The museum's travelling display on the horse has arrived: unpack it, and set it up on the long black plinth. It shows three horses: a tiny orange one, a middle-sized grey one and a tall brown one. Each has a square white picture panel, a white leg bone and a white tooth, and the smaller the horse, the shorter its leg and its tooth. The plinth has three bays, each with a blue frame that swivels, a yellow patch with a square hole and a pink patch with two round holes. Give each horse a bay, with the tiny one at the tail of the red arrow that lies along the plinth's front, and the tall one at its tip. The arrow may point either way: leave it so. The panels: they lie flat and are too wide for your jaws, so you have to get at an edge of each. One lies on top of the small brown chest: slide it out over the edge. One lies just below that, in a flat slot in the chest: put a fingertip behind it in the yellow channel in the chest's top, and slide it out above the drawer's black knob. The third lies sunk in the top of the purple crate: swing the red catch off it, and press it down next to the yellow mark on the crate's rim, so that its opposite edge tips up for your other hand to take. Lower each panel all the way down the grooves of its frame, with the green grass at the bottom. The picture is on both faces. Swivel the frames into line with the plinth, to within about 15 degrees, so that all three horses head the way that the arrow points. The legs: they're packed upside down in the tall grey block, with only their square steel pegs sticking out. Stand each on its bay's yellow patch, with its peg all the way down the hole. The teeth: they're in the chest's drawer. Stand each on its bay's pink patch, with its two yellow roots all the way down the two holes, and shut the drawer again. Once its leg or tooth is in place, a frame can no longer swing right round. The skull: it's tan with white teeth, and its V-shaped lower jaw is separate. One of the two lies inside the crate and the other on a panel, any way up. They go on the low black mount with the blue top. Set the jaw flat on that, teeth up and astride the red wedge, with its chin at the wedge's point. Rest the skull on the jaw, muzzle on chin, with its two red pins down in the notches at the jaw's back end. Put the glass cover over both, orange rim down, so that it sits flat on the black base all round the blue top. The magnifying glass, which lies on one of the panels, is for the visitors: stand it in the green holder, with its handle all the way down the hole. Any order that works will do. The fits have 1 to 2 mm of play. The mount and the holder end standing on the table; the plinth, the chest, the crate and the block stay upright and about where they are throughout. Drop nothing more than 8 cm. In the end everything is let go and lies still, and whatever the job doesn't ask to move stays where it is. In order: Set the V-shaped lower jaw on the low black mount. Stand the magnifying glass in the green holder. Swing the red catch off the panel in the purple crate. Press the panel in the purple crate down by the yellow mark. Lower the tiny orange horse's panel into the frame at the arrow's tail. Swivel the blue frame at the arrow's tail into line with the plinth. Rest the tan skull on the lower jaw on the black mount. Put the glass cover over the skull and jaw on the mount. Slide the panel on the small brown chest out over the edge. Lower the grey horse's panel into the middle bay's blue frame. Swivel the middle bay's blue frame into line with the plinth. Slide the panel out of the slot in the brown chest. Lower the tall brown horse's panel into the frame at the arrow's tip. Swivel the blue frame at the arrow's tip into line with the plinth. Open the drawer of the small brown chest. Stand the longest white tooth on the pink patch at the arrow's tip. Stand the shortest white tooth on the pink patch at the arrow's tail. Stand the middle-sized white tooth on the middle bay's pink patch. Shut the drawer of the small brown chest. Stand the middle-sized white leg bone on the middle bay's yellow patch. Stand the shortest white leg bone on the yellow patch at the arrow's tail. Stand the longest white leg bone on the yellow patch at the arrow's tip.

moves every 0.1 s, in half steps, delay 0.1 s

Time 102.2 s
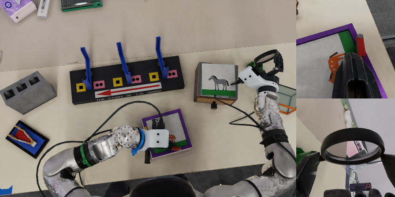C574 R590713346518522596538409513079e579685259 L517722279582558498496502400000e441695257

L499504476
L499504476
L500504482
L500504486
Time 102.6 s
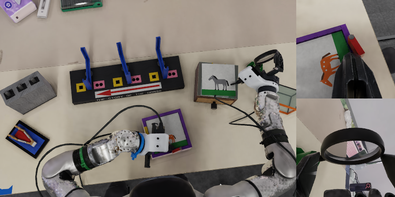C574 R590713346518522596538409513079e579685259 L517722276582557498496502400000e440695256

L499504490
L499504490
L499504490
L499504490
L499504492
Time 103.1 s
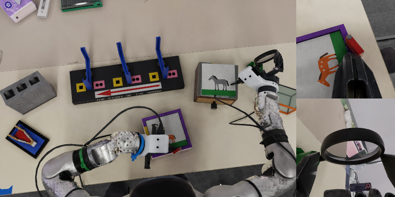C574 R590713346518522596538409513079e579685259 L517722275582557498496502400000e440696256

L501502494
L500502496
hold
hold
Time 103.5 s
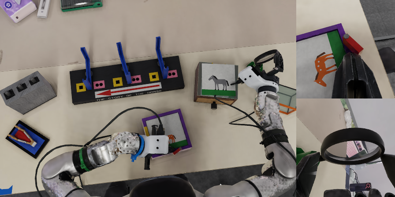C574 R590713346518522596538409513079e579685259 L517722275582557497496500400000e440695256

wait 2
R501496478 L479478503
R502492454 L457458507
R499488460 L463458509
R497478477488500513500 L483470508512512501500
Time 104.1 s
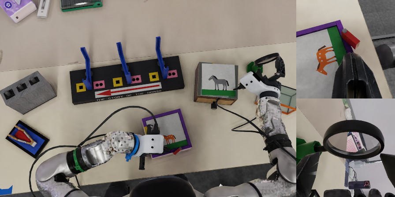C574 R591713341518523596536408515079e582682256 L513719274581558496495499400000e437693255

R500472486477502521500 L498480504522526505500
R498480482466502528460 L495490505529532510500
R488488480464500532460 L495498509531532512500
R478496479464500532460 L497502512531532514500
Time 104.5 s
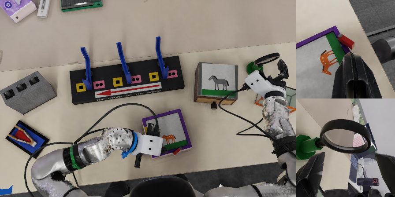C574 R590710338515538591546415527056e584675253 L512715273579560489479509403000e436689257

R472494480466498532476 L496504514531534514500
R462500479466498534488 L498506514529534514500
R460504479466498534500 L498506514529534512500
R456508478466500534500 L498506514529534512500
